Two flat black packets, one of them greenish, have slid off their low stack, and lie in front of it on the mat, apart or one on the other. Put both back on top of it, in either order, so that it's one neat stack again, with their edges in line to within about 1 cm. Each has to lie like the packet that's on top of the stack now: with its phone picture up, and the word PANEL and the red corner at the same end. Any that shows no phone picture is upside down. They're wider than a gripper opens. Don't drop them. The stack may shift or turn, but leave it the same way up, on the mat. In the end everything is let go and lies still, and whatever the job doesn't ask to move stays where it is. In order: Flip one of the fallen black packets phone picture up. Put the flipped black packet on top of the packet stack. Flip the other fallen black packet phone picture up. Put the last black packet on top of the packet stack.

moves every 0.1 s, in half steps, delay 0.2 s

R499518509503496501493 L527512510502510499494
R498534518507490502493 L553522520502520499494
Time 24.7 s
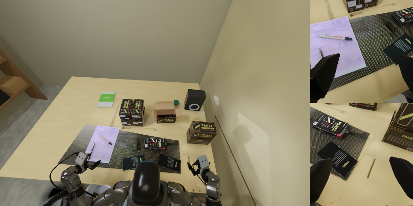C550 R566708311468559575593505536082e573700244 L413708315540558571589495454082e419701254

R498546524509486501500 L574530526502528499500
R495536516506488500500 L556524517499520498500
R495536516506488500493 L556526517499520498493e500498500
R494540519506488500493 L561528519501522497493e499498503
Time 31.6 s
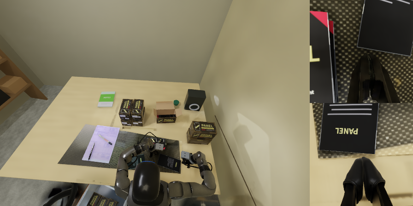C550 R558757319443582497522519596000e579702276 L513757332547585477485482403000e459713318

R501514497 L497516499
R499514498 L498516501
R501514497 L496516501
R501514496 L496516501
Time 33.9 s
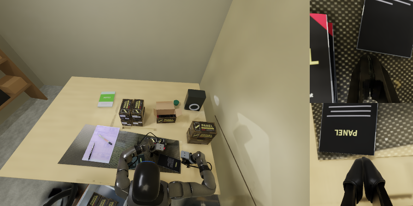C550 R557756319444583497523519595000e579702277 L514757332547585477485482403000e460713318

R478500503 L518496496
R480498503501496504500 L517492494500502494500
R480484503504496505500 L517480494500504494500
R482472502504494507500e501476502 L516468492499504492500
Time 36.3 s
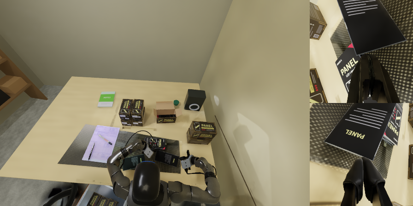C550 R551741323434568531478443579000e579697267 L508742335575567496444559443000e440714310

R473478501542476492500 L507478489539530485500
R473478501542474492500 L506478487539530485500
R473480501542474492500 L506480487537530485500
R472482499541474490500 L506482487537530485500
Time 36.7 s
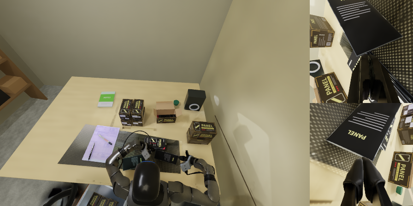C550 R549740324435565539466429561000e579702264 L507740336577564500439572467000e438714309

R472486497539476489500 L506484487536528488500
R471486495539474489500 L506484487536528488500
R469488496539474489500 L506486487538528487500
R471490495538474487500 L506486485538530487500
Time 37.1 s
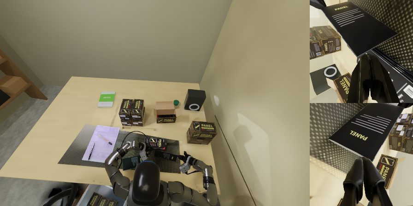C550 R548738326437562546453422540000e578709262 L505739337578563504437578494000e437713309

R470492493538474487500 L506486487537530490500
R470494493537474485500 L508486485537530490500
R470496491535476486500 L506488485537528490500
R470496491535476484500 L506486485537528490500
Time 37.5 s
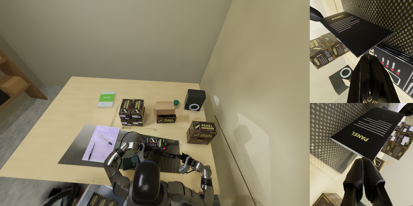C550 R546737327438558553442421520000e575716262 L503739338578562508438577518000e436713308

R470498491535476484500 L506486485537528490500
R470500491535474484500 L506486485537528492500
R473502488520478491500e484522503 L509486484522520490500
R476504485508484497500e500500494 L514486485509514490500
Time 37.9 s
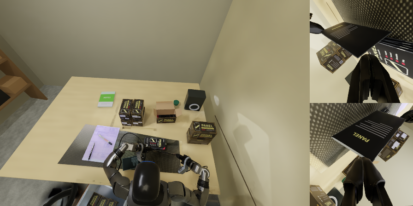C550 R544736329440552561431428495000e570725263 L501739338579560512442567547000e435714306

R478504484499488503500 L518486484498510488500
R478500491500492506500 L514490485497506491500
R477498489498490507500 L516490484494506489500
R477498489498490507500 L516490484494506489500
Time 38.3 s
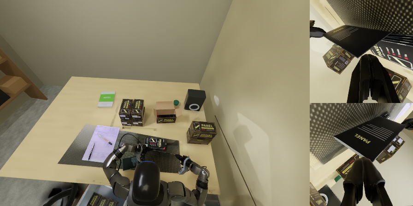C550 R544737328441552561428432488000e569727263 L501738339580559514445562555000e434714306

R478498491500490506500 L514490485495506491500
R478498491501492508500 L514490485495506491500
R478498491501492508500 L514490485495506491500
R478496491500490506500 L514490485495506491500
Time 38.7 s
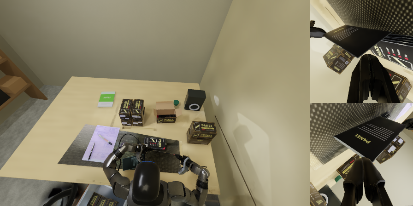C550 R544737328441553561427432488000e569727263 L501738338580559514445562555000e434715306

R478496491500490506500 L514488485494506489500
R480496490500490506500 L514488485494506489500
R478496491501490508500 L515490487495506491500
R478496491501490508500 L515490487495506491500
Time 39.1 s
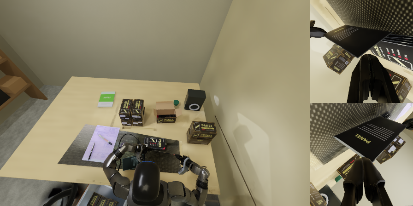C550 R544737328441553561427433488000e569727263 L501738338580559514445562555000e434715306

R475510477499490504500 L511504469496502493500
R473522463496490501500 L507516453497500497500
R470528455494488496500e492500463 L506522441498496501500
R470528453493486492500e499488460 L506520441499492504500
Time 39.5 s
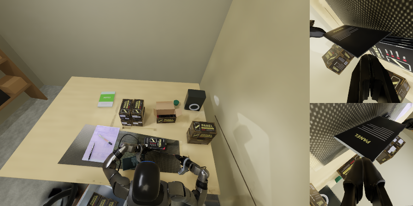C550 R544739327441553561427433488000e568727262 L501740337579559514444562554000e433715304

R468524462483490499500 L503520446483488506500
R471518472473498507500 L506514456471484501500
R471514476465504516500 L508512461461480498500
R473514475462508519500 L508516461458478499500
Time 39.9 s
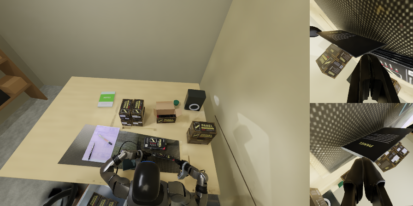C550 R543744321445562556422438492000e569725257 L499744330574564520435560547000e430719299

R474516479462508519500e523458499 L511518463458476499500
R477516480462508519500 L511518463458478499500
R477518480462510519500 L511518463457478498500
R477516482465512520500 L513518464458478495500
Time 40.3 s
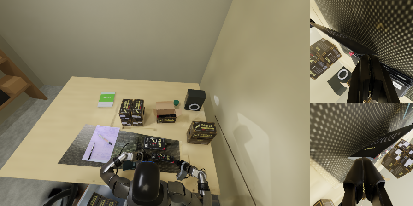C550 R542747318446571546424436511000e573718256 L498747327568571519427564522000e430720298

R479518482463512521500 L514520466458478493500
R480520484463510523500 L516518467459480491500
R480520486463510523500 L517518469459480491500
R481520487465510522500 L517520469458480489500
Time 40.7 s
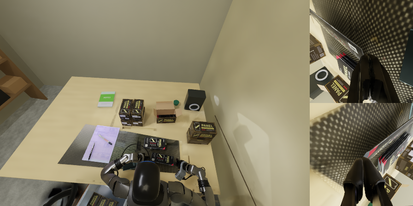C550 R541751317446576535430436531000e576712259 L497751324563576515424565494000e431723296

R482520491465512520500 L518520473458480489500
R481518494465512520500 L519520475458480489500
R481510494476508517500 L520512477472488491500
R487504492484504516500 L512506479482496489500
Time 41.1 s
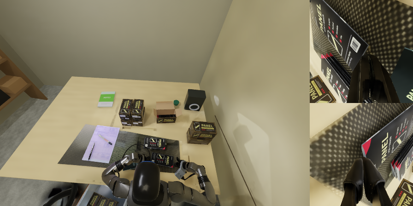C550 R542755316444579523436441549000e578710264 L497756322562578509428561468000e433726294

R491500492490502514500 L508502480489500491500
R493498492494500513500 L506500481490502491500
R495498491495500510500 L504498486493502492500
R497496492498498507500 L500496487496504493500
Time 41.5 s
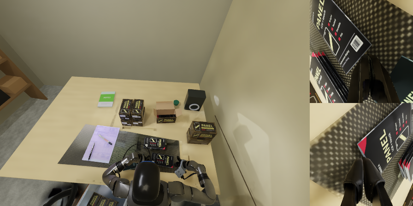C550 R542757316441579518441443558000e578709267 L497758321563578505431559457000e433727293

R502496493497498505500 L497496491496504495500
R504496494 L493498492
R507496496 L489502491
R507498496 L487504494
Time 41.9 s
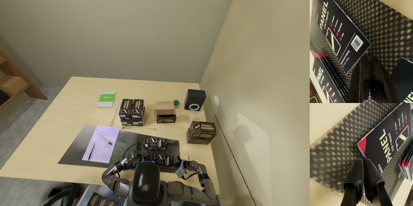C550 R542757315439577517443442558000e578709267 L498756321566575503433561458000e433727293

R506500498 L489508493
R506502498 L492508494
R506504498 L490508495
R506504498 L490510495
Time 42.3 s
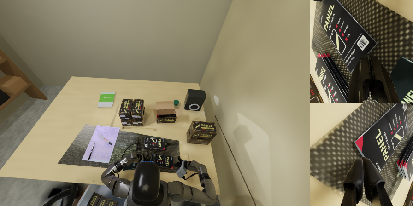C550 R542756315437576517443441557000e578708267 L497755320567574503434562458000e432726293

R506504498 L492510494
R504502499 L494508496
L495504497
L497504497
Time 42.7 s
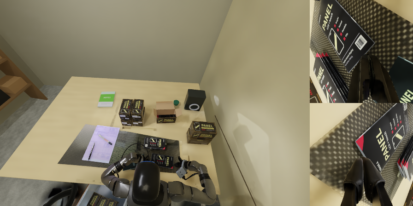C550 R543756315438576517443441558000e578708267 L497756320567574503433561457000e432726292

hold
hold
hold
hold
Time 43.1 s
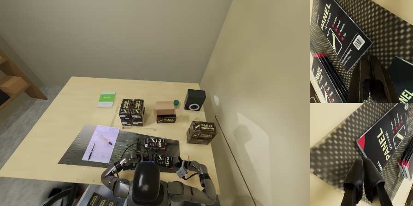C550 R543756315438577516443442558000e578708267 L496756320566575502433560457000e432726292

R503498501490510501500 L497498503491490503500
R508496504480522503500 L496496508480480504500
R505496503473530503500 L499492509473474503500
R501496504472532503500 L502490512473472503500
R499498504472532503500 L502490512472472503500
R499498504472532503500 L502492512472472505500
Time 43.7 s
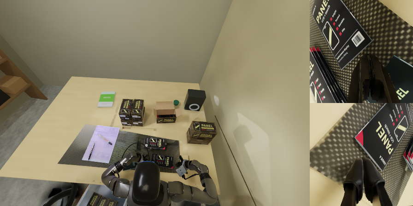C550 R545756315440579515451449571000e579705267 L495757320563577500436552443000e432727293

R499500503472532503500 L504494511474470504500
R499500503472534503500 L504496511474470504500
R499500504472534503500 L504494511474470504500
R499502504471534501500 L504494513475470506500
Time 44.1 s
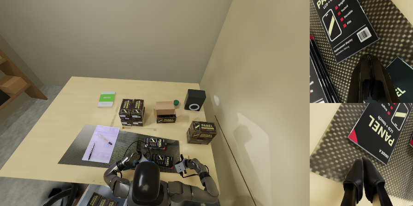C550 R545755316442581514467462586000e579701268 L495756322561580497446539425000e435728295

R499502504471532501500 L504496513475470506500e511490526
R499502503473532501500 L504498511475470506500e510486528
R499502503473534501500 L503502508473470507500
R499500504472534499500 L503502508473470509500
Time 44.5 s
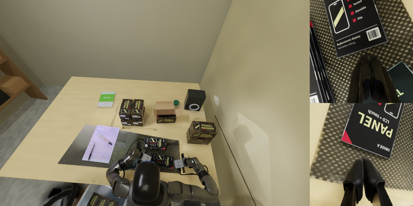C550 R545755317444582511486477596000e579699270 L496755324558581495458524412000e438728298

R497504505472534499500 L505502509473470509500
R497508503472534499500 L506506511475470508500
R497510499481522500500 L504506507483478506500
R499512496487514500500 L504506507491486505500e503488516
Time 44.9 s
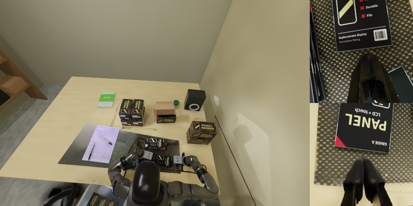C550 R545755319447584510507493600000e579699272 L497756325555583492474508404000e440727302

R499512498492508501500 L504506505495492504500e501486515
R497508503494508500500 L506506504494494502500
R499510503 L503508503496494501500
R500512500 L504506505
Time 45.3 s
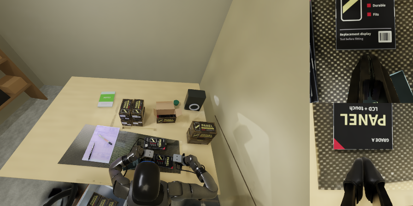C550 R545756318447585508516501599000e579700273 L497757325553584490481501402000e442725304

R500510500 L504506505
R501508502 L504506505
R501508502 L504504505
R501508502 L504504505
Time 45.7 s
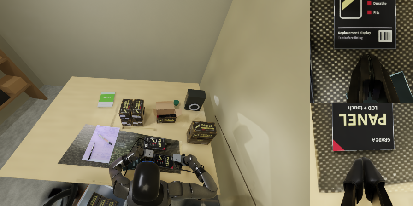C550 R544757318447585507518503598000e579701274 L497758325552584489483498401000e442725304

R501508502 L506504504
R501508502 L506504504
R501508502 L504504505
R501508502 L504504505
R501508502 L504504505
R501508502 L504504505
R501508502 L506504504
R501508502 L506504504
R501508502 L504504505
R501508502 L504504505
R498502501 L506500504
R498496501 L506494504
R491496503 L513494502
R485496505 L522494501
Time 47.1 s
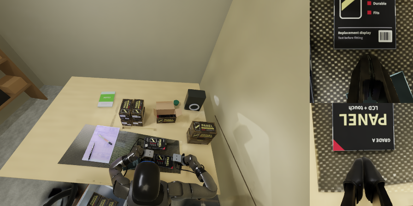C550 R544757318447585507517503598000e579701274 L497758325552584489483497401000e442725304

R479498505 L525496500
R478502503 L524496502
R480500503 L520494504
R478496503505494503500 L520494504506502498500
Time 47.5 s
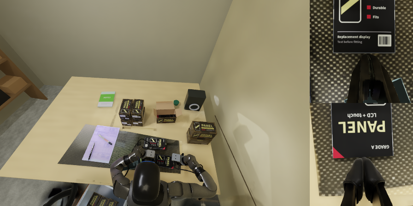C550 R543757319448585507519503598000e579701274 L499758324552585488484496401000e444726305

R480490503506494504500 L518488504507502496500
R480482503506494504500 L518480504506504494500
R475468508504494507500 L515468508506502494500
R472458511504492507500 L511454509506504494500
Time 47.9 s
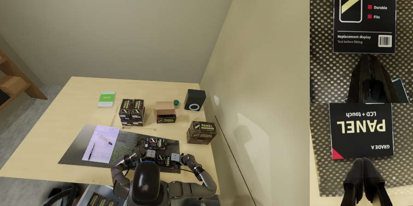C550 R543757319451587507521504598000e579702275 L499758324551586489486496401000e444725306

R460452530504488507500 L497446522504502494500e491466522
R448450547504486507500 L484446535502500493500e484458520
R449462543503488508500 L487454532502500493500
R455482536497488505500 L491464530501504491500
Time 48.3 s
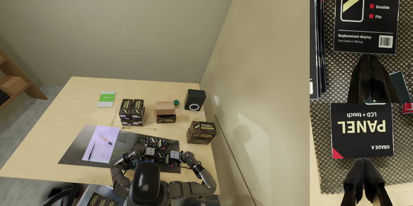C550 R540750323450586508519502598000e578701279 L497752328550587493489498401000e443722308

R456492538499488503500 L492470532503504491500
R455492542501488504500 L491474537505504490500
R468496523501490502500 L505478521505506490500
R471498520501490504500 L506478519505506490500e497480509
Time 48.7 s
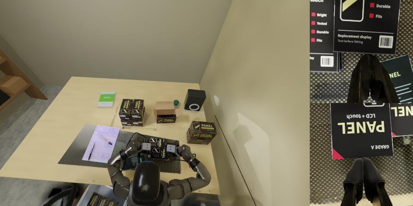C550 R534746332449586506516502599000e575705288 L490749335549587494494497400000e439717309

R469496521503488503500 L506480519506506492500e497478509
R467494526506488504500 L504484520504506492500
R472494522505490503500 L509488514504504492500
R473492520505490503500 L508486512504504492500
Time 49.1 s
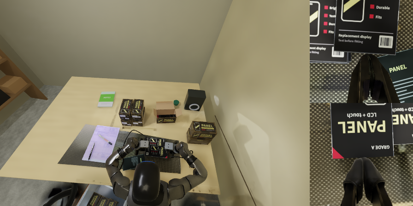C550 R531747335449586504514504599000e573707294 L487748338551586495495497400000e438714309

R474490517505490503500 L510484511504506494500
R473490515506490504500 L512484511504506494500
R473490515508490504500 L512484511504506494500
R473490513508490504500 L512486511504506494500e500484506
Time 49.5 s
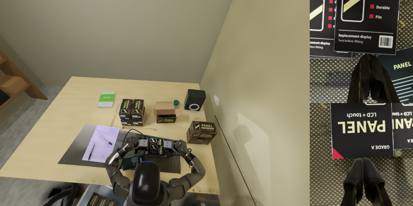C550 R529747338449586503513505599000e571708297 L486748340551586495496497400000e437713309

R473488515508490504500 L512484511504506494500e500482506
R477488512506490504500e492490515 L516486505504506492500
R480488509506490504500e496488512 L518488502504506492500
R478488503506490504500 L520486502504506492500
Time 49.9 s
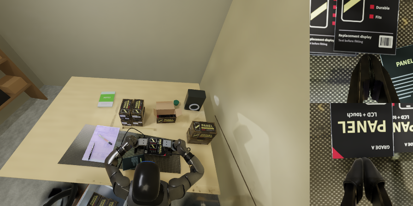C550 R528747339449586502513505599000e570708298 L485748342551586496496497400000e437711310

R478490503506492504500 L518486502504506494500
R479488505506492504500 L517486501504506494500
R479486505506490504500 L517486501504506494500
R480488503506492504500 L517488501504506494500
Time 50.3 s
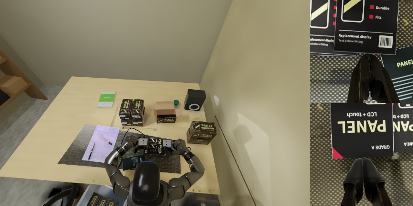C550 R528748340449586502513505599000e570707298 L485748342551586496497497400000e437711310

R480490503506492504500 L517488501504506494500
R480490503506492504500 L517488501504506494500
R482490502506492504500 L517488501503506495500
R482490502506492504500 L517488501503506495500
R480490503506492504500 L517488501504506494500
R482490502504492505500 L517488501504506494500
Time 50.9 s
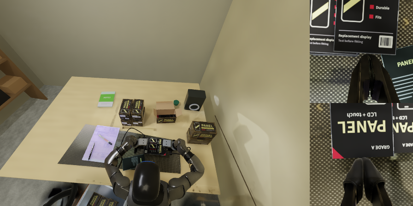C550 R528747340449586503512504599000e570707299 L484748342551586496497497400000e437711310

R482490502504492505500 L516488499504506494500
R482490502506492504500 L516488499503506495500
R482490502506492504500 L516488499503506495500
R482490502506492504500 L516488499503506495500
R482490502504492505500 L517490501503506495500
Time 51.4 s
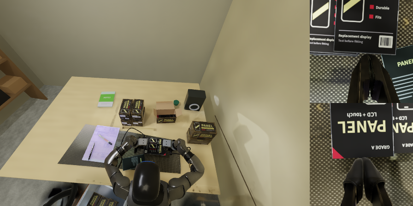C550 R528747340449586503512504599000e570707299 L484748342551586496497498400000e437711310

R482492527504492505500 L518490523503506495500
R484492554506492504500 L520490548503506495500
R487496568505492503500 L520492559504506494500
R488498563505492503500 L520496552503506495500
R486498541503492503500 L519496532503508495500
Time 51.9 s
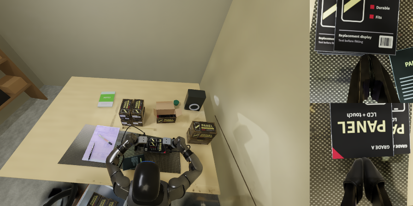C550 R528747345449586503512504599000e567707302 L484748348551586497498498400000e439710312

R488500534505494503500 L520496527503508495500
R486500532505492503500 L519498525503508495500
R486498528505494503500 L518496521503506495500
R485500518504492501500e486488515 L517498513503506497500
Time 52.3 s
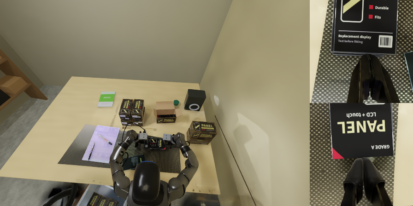C550 R529749353448586503512504599000e563708307 L485749354552586497497498400000e445710315

R482502510504492501500e491488511 L519502506503506497500e511490507
R487502506503494503500 L510500505503506497500e504488505
R494498502503494503500 L507496502503506495500
R492494503503494503500 L506492500503504495500
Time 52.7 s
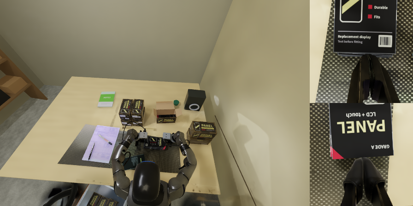C550 R529750355449586503511503599000e560707309 L485751356551586496496498400000e447709316

R496494501503494501500 L503490501
R501494502 L499490503
R503492503 L495492504
R508492504 L493492504
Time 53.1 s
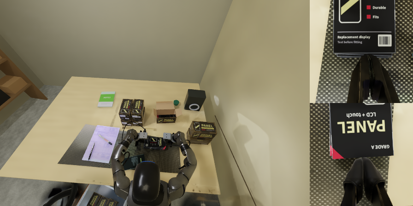C550 R529750355448585502509503600000e561707309 L485751356553585495494498400000e447708316

R510492505 L489492504
R508492506 L487492506
R508494506 L489494506
R506494506e503486501 L494494506
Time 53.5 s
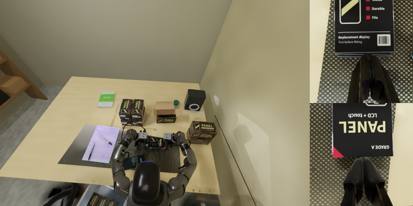C550 R529750355447585501507503600000e561706309 L485750356554584495493499400000e447708316

R504494507e503486501 L494494506
R506496504 L494496506
R506498504 L494494506
R504496505 L496496506
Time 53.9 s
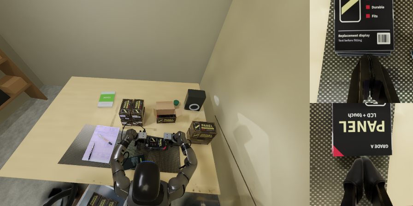C550 R530750355447585501507503600000e561705309 L484750356554584495493499400000e446708316

R504496505 L497496503
R503498503 L497498503
hold
hold
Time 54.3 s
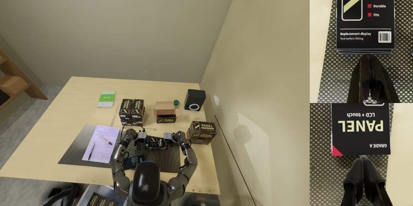C550 R530749355447585502507503600000e561705309 L484750356554584496494499400000e446708316

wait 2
R496504501
R494508500
R489506499
R487506498
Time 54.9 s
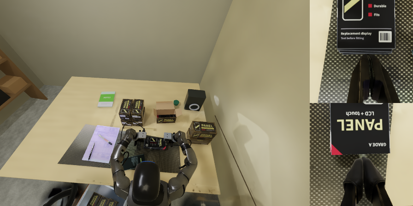C550 R530749356448585502508502600000e561705309 L484750356554584496494499400000e446708316

R484506497
R484504497
R489504498
R491502499
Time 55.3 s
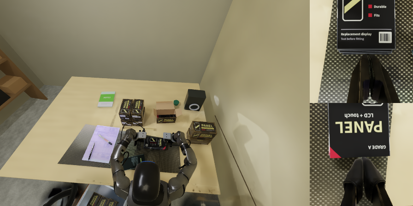C550 R529750356448585503508502600000e560705309 L484750356554584496494499400000e446708316

R493502498
R495502497
R497500499
hold
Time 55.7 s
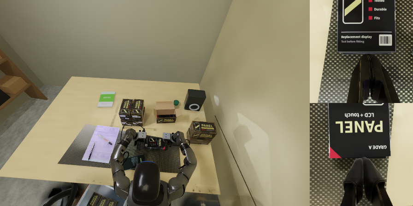C550 R528750356448585502508502600000e560705309 L484750356554584496494499400000e446708316

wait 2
R504488499 L497490499
R510476499 L494480500
R493472485498498501500 L472478480499500503500
R472474474496496499500 L451480462495498504500
R465480470496494499500 L455486454494500502500
R456486470495494497500 L459494448494502500500
